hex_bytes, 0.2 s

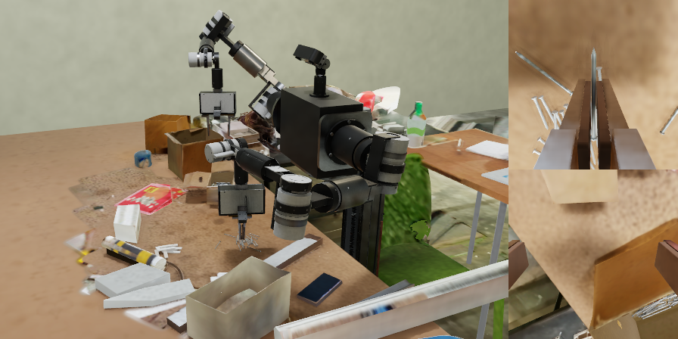R -142 593 2059, 1 100 0, -100 1 7, 73. L -39 765 1492, 0 100 2, -100 0 -9, 3. Camera 822, 0 34 94, 100 0 0

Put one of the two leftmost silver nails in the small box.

8008008008008008000005C98276877EA747762FFF
